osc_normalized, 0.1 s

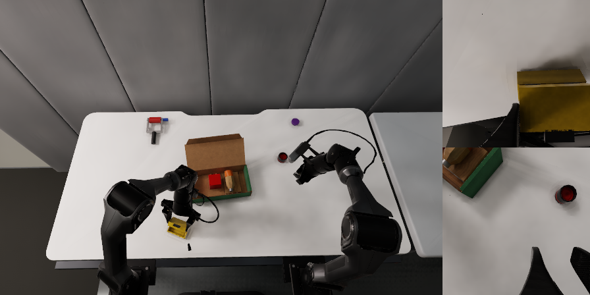R 346 -288 151, 24 25 -94, 72 -69 0, 37. L 181 151 52, -47 19 -86, -38 -93 1, 69. Camera -46 5 1025, 49 -1 -87, 0 -100 1

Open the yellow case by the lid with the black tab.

[0.000, 0.000, 0.000, 0.000, 0.000, 0.000, 0.25, 0.001, 0.000, -0.006, 0.000, 0.000, 0.000, -0.29]
